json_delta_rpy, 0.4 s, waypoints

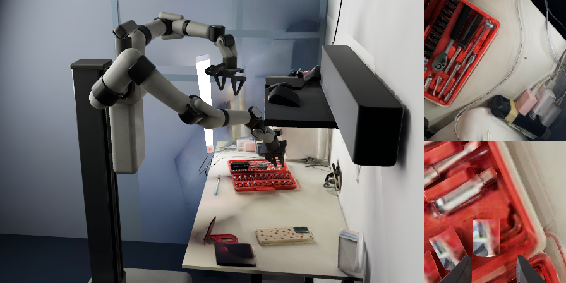R 566 127 52, 31 30 -90, 94 -25 24, 26. L 355 175 339, -3 1 -100, -70 71 2, 89. Camera 489 -1752 825, -10 93 -34, 99 10 0

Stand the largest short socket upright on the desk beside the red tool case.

{"right": {"position": {"x": 9.6, "y": 12.2, "z": -26.3}, "rotation": {"roll": 0.1, "pitch": -0.4, "yaw": 0.5}, "grip": 0.30}, "left": {"position": {"x": -0.1, "y": 0.0, "z": -0.2}}}
